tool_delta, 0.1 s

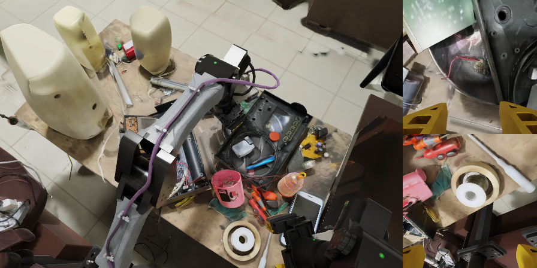R 156 589 19, -33 93 17, 20 25 -95, 71. L 76 664 367, 21 97 10, 61 -5 -79, 40. Camera 757, 0 90 43, 100 0 0

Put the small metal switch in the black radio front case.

R500500500500500500501 L499454476507508490502
